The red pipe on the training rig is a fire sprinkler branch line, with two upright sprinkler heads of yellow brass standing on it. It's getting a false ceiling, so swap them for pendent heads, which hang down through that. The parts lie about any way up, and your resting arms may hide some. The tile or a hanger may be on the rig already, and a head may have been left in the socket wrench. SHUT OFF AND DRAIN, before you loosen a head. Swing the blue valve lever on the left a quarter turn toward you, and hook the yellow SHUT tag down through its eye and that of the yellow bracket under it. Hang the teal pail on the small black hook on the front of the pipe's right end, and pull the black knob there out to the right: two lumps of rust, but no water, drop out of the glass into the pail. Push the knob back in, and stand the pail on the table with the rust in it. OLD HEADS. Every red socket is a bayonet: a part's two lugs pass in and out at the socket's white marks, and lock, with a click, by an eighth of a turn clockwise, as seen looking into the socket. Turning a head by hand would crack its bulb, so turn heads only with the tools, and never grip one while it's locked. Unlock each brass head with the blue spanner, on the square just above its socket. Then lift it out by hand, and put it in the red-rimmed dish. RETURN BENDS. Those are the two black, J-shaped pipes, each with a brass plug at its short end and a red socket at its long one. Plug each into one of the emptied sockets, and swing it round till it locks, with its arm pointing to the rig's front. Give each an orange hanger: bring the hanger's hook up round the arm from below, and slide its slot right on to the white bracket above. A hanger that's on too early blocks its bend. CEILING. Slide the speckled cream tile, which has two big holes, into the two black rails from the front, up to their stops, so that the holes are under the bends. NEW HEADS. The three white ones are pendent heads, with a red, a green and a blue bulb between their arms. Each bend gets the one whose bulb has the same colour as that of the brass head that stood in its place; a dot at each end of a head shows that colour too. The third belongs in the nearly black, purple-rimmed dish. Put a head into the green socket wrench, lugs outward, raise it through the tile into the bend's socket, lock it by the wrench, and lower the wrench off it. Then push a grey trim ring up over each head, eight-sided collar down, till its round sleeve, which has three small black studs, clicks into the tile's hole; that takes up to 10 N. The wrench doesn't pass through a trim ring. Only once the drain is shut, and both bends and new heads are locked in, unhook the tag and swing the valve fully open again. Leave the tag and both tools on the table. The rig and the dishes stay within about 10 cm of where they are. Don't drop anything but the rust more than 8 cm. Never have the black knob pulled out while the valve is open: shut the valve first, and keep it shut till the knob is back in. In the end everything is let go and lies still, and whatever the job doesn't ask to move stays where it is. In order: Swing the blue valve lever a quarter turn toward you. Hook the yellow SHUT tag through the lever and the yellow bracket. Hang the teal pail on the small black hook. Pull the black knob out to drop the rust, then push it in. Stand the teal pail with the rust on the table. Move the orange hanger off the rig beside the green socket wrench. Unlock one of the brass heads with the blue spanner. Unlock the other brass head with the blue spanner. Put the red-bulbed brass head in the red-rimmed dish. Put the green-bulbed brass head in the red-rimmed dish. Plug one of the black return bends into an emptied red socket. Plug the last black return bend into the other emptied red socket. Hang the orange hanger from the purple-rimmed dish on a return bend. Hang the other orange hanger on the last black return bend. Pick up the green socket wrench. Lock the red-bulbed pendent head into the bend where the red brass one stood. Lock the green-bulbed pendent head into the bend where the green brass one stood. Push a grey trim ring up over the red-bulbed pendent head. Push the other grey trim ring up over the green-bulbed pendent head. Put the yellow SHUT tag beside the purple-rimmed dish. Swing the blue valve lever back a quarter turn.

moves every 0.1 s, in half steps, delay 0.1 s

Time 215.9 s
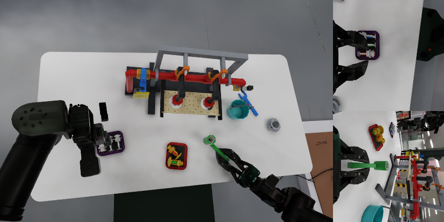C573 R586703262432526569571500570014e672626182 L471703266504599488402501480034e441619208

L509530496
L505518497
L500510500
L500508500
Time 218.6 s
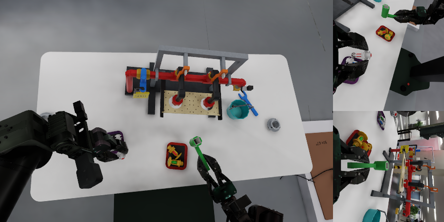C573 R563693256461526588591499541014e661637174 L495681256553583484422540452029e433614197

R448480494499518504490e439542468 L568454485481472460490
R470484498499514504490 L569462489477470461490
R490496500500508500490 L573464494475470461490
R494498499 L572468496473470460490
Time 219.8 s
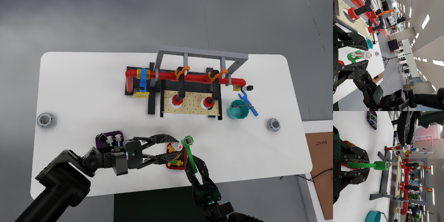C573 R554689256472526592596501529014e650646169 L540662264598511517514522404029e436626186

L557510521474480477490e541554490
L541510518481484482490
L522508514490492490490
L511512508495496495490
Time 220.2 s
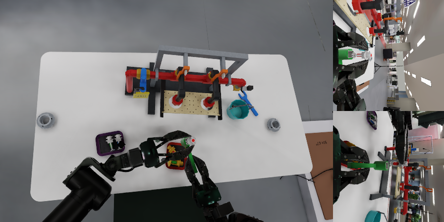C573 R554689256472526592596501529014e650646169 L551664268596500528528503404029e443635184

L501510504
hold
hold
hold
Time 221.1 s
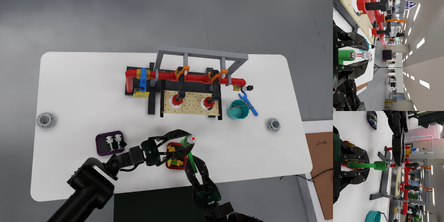C573 R554690256472526592596501529014e650646169 L551667269595499530530500405029e445637185

L502512500
L500512500
L500512500
L500512500
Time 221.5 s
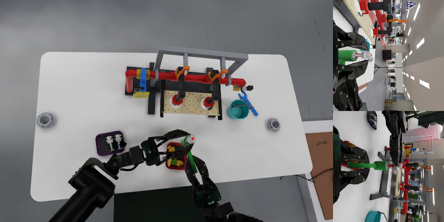C573 R554690256472526592596501529014e650646169 L552669270595499530530500405029e446638185

L500516500
L500516500
L500514500
L500514500
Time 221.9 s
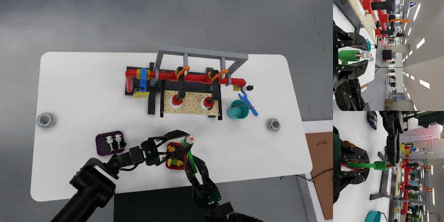C573 R554690256472526592596501529014e650646169 L552671270595499530530500405029e448640185

L500514500
L500516500
L500516500
L500514500
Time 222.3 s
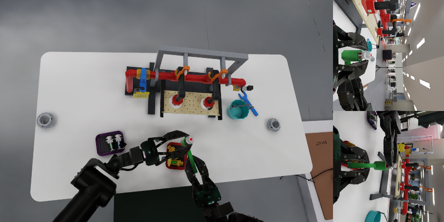C573 R554690256472526592596501529014e650646169 L552674270595499530530501405029e449641185

L500512500
L500510500
L500506500
hold
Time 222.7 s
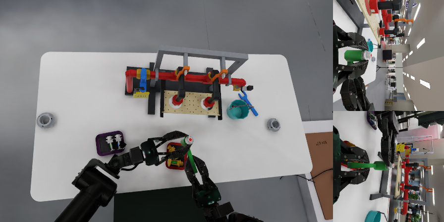C573 R554690256472526592596501529014e650646169 L552676270595499530530500405029e450642185

hold
hold
L498502500500500502514
L498502500500500502513
L500502500500500502510
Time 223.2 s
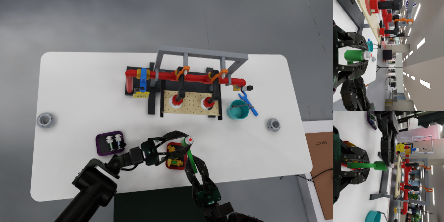C573 R554690255472526592596501529014e650646169 L552676270595499530530501405033e450642185

hold
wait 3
L498500500
L494500497
R504506503498500498490 L481500494
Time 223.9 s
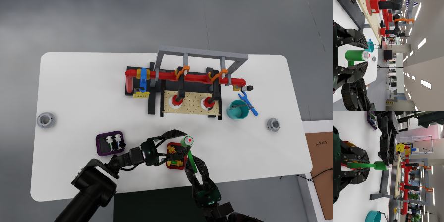C573 R554690255472526592596501529014e650646169 L551676269595500530530501405040e449641185

R505512505495498495490 L469498490
R499518524491498496490 L445496491500494498500
R494514544488500498490 L428494492499488496500
R478508571490506500490 L413494499497478495500
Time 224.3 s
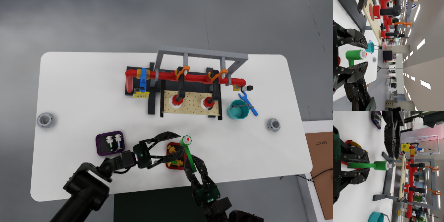C573 R554694257472532590595500530014e648647171 L543676268595499532532500405040e446638182

R461504588491510504490 L403490506495470495500
R452496599499518504490 L394486512493460495500
R452490603507526503490 L389484517493452497500
R452484589512530500490e374536529 L389484517492452498500
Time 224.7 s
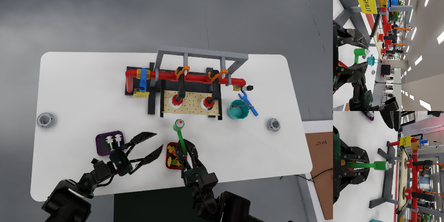C573 R546695274480536591598503521014e635653177 L522673271583498556556496417040e438631173

R459480576515534497490e376524533 L389484517493454503500e465446459
R469478553511526498490 L391482518495454507500
R476474538509516498490 L391480518494454511500
R490476520506510499490 L406484512493464513500
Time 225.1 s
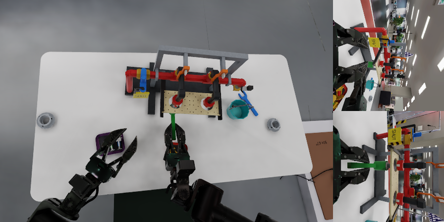C573 R538691287499528596600501500014e614658183 L498670276557503582582495443040e431619166

R494480509e502498531 L420484511496470511500
R501490504e516496534 L444488507497478507500
R499490506 L464492505497486506500
R497494504 L483494503499494504500
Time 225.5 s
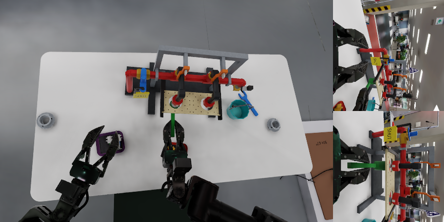C573 R537688289503526597600500497014e612658188 L482668278539510592592500461040e426608166

L498496502
hold
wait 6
R506498503500496500490
R507494505502494500490
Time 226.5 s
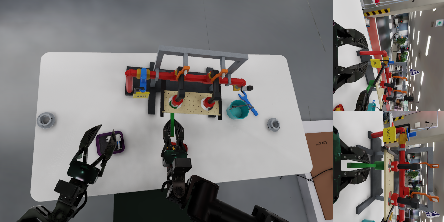C573 R537687289502526597600501498014e613658189 L481667279537510592593501463040e425607167

R507490505
R502488502e514496523
R500488502e512494525
R497484504
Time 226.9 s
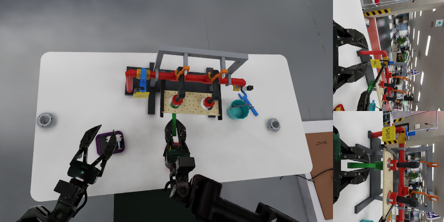C573 R538686290500526597600501500014e616657191 L481667279537510592593501463040e425607167

R498486502
R498486500
R500488500
R500492500e508496514
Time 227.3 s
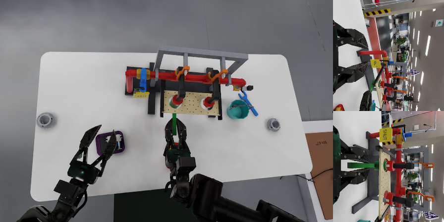C573 R538683290500525597600501500014e617657192 L481667279537510592593501463040e425607167

R502494500e507496516
R498492502
R498492502
R500492502
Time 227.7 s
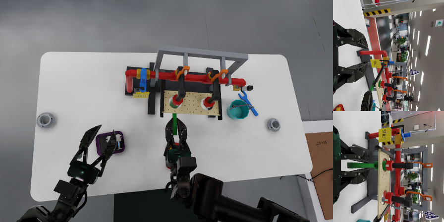C573 R538683290500525597600501500014e618656194 L481667279537510592593501463040e425607167

R500494502
R502496502
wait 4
R504498501502492498490
R506500501505484497490
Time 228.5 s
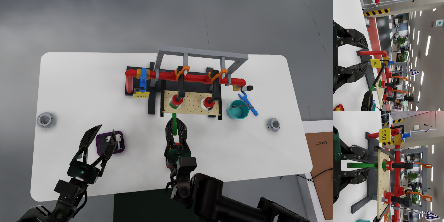C573 R538682290499525597600500501014e619656194 L481667279537510592593501463040e425607167

R512502502503480496490
R512500500500478498490
R514498501500476500490
R512498502500476500490
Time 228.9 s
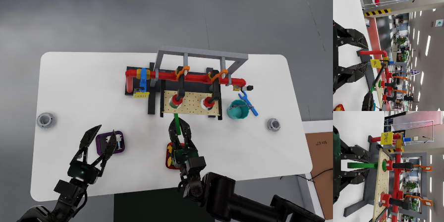C573 R540682290484524596599499516014e630653196 L481667279537510592593501463040e425607167

R514498503502476498490
R514498503502476500490
R511498504500484500490
R509498504500484500490
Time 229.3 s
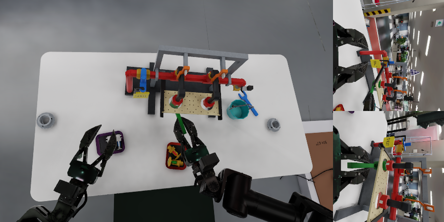C573 R543683290469524592594499533014e641649197 L481667279537510592593501463040e425607167

R509498504500478500490
R513498507500480498490
R511498506500480498490
R511498506500476500490
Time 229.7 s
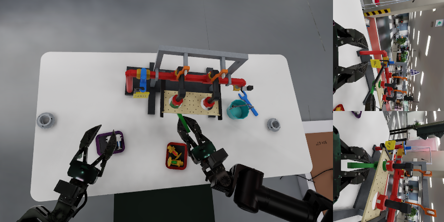C573 R544682291455524586589498546014e649644199 L481667279537510592593501463040e425607167

R513500509500480500490
R513500509500480498490
R513500509500476498490
R514500511502480500490
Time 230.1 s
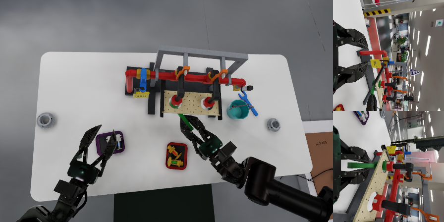C573 R546682292441525577579498561014e655639201 L481667279537510592593501463040e425607167

R500500500500500500490
R500500500500500500490
R495496495500494502490
hold
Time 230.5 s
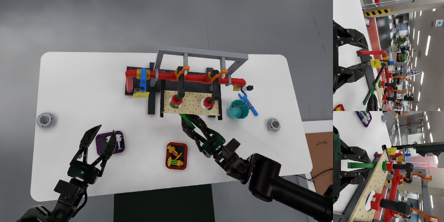C573 R547682292437524574576498565014e657637202 L481667279537510592593501463040e425607167

hold
R501500504500490502490
R505500507500482502490
R510502510500480500490
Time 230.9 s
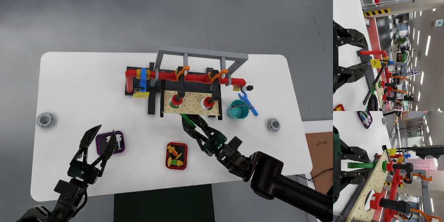C573 R547682293433524571572498569014e658636203 L481667279537510592593501463040e425607167

R509502508500486500490
R505502505
hold
hold
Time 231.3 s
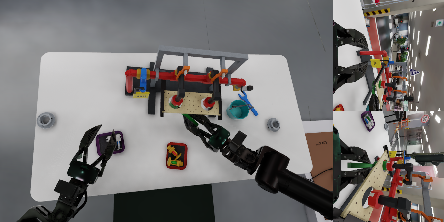C573 R548682294428524565567498575014e659634204 L481667279537510592593501463040e425607167

hold
R500514500500506500490
R498528498500512500490
R497550493498508500490
R499568494
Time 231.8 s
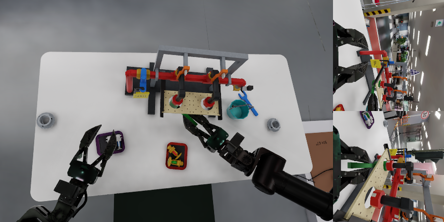C573 R548685294431523568570498571014e657636203 L481667279537510592593501463040e425607167

R503566494
R503552494
R501530496
R501516496
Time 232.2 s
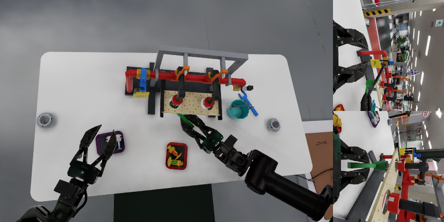C573 R548694294431523569570498571014e653640202 L481667279537510592593501463040e425607167

R501508496
R501508496
R501508496
R499506496
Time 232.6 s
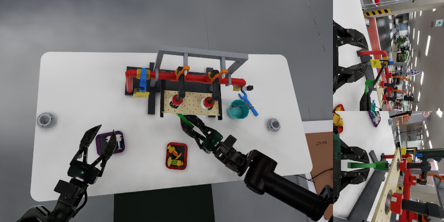C573 R548695294431524569570498571014e653640202 L481667279537510592593501463040e425607167

R499504496
hold
hold
hold
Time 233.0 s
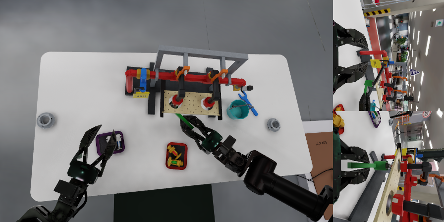C573 R548696294431524569570498571014e653640202 L481667279537510592593501463040e425605168

hold
R504498470 L492514511477496492500
R505498440502500502490 L486528522454492485500
R512500405501500506490 L492526523444492485500
R518500387498502508490 L493526523442492483500
R531498380496504509490 L495532507444492483500
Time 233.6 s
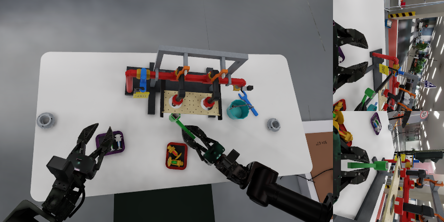C573 R550695280431521570571499570014e657639196 L477675282533539586594479474040e422594172

R541492384498504512490 L491540492446492484500
R566484411499506506490e545464437 L494556470446492484500
R583478437498510502490e551450449 L490564459448490486500
R610460478502514498490 L488562457456490487500
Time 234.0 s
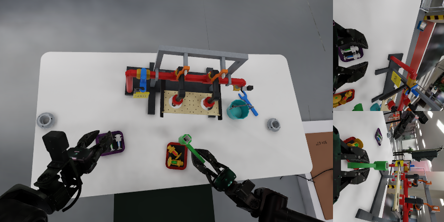C573 R560692260433518572574504568014e666632184 L477688276535568564591459493040e422589176

R622452499503514494490 L488554465461492489500
R632450513502516492490 L490538478473494491500
R630448515502516492490 L491520492485494493500
R625448518503516493490 L492510498492496498500
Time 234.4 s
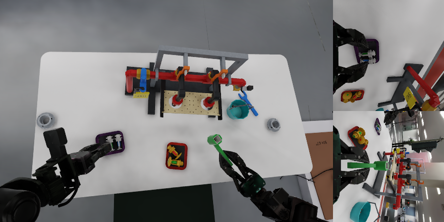C573 R586683259442519579581500559014e677616182 L475699268538580546588453509040e423597174

R620450523503516494490 L497502506
R605454545504514499490 L499498506
R591458566506512501490 L497498504
R566466580509510506490 L498500502
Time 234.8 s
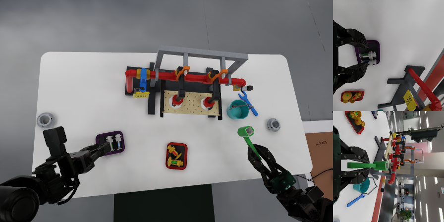C573 R609673266452518586587498549014e683601184 L475699268538581545587453511040e423599174

R548470587511510508490 L497500504
R528478568507508505490
R516482552506504503490
R509488528
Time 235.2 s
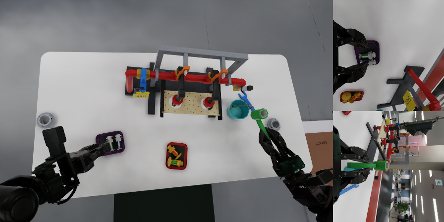C573 R618669280456513589590500544014e683601185 L475699268538581545587453511040e423599174

R506492511
R501496504
R501496504
R501496504
R502496502
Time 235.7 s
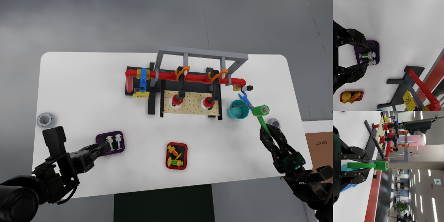C573 R618668282456512589590500544014e682602185 L475699268538581545587453511040e423600174

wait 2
L507516507501494496500
L515532515501486494500
L519540516501488494500
L519538518501492494500
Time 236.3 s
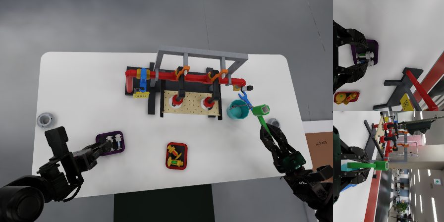C573 R618668283457511589590500544014e682602185 L477703271538579548585450516040e425605174

L511526516
L508518510
L503510507
L504508503
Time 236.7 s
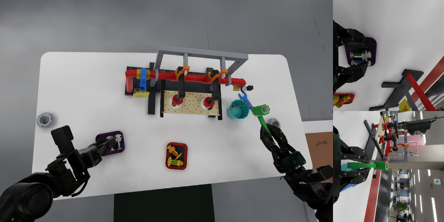C573 R618668283457511589590500544014e682602185 L479708274538578549584448518040e428613174

L502506498500500502469
L501506496500500502469
L501506494500502500477
L503504494500502500482
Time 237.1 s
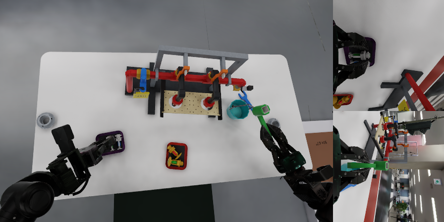C573 R618668283457511589590500544014e682602185 L479708274537578550584449518029e428614174

L501504496498500500482
L501504496498500500482
L501488496
L501472496
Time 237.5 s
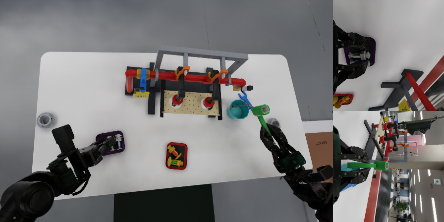C573 R618668283457511589590500544014e682602185 L479708274538578549584448518029e428614174

L500458500
L499454506
L499472504
L501488504
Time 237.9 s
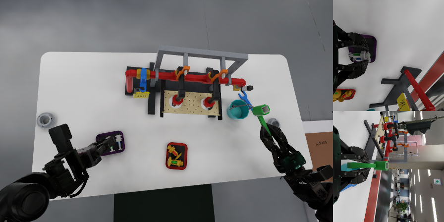C573 R618668283457511589590500544014e682602185 L479702273538579549584449518029e426609174

L502496502
L501494504
L501494504
L501494504
L502496502
L502496502
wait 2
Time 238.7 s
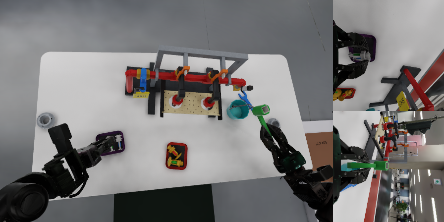C573 R618668283457511589590500544014e682602185 L479701273538579549584449518029e425607174

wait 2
R477508469500496500490 L518468499515508499490
R455516436498494500490 L535436499529516495490
R434528420494490499490 L547432489536522493490
R421530422494488499490 L554440482536526493490
R410530436494488499490 L559450477538526491490
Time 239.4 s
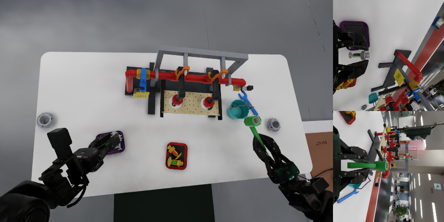C573 R609670272452512587587498549014e682603184 L487687275548563561582443495029e423596174

R401532444492488498490 L561456479543526490490
R395530453494488499490 L561466477543528490490
R389528460494486499490 L562464485545528488490
R387528464494486499490 L557464491545524488490
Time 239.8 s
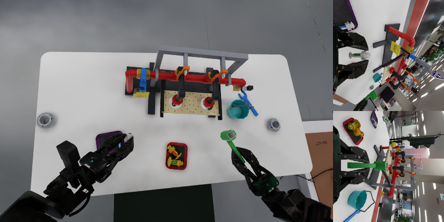C573 R589677261445517581582498557014e679611182 L501675272566537566573446458029e423597172

R386524466496484499490 L556462493545524486490
R386526468494484501490 L556458496547526487490
R388526470494486499490e458568484 L553460500547524489490
R389522485496486499490e452570487 L555464500549524489490
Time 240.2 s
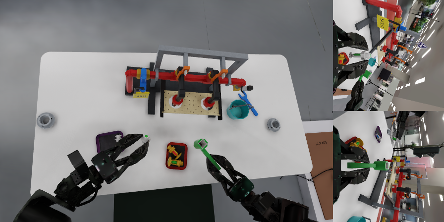C573 R566684254436522574576499565014e673623181 L514666270581508558556460427029e429616167

R398520503496488501490 L557468501549524487490e569608509
R414516522498490500490 L555486502545522488490e581606522
R427514531498492498490 L550498504543522488490
R446512524 L540514506532516490490
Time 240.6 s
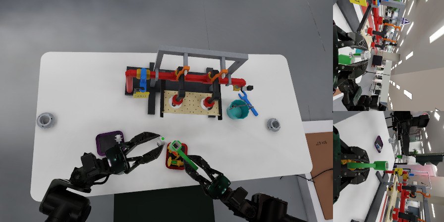C573 R546688255430524568570500572014e664635181 L526660268591483539537486408029e443636169

R462506519500496500490 L531524506523512494490
R480506506 L518522503513506498490
R494502501 L509518506504502499490
R498504498 L504512501
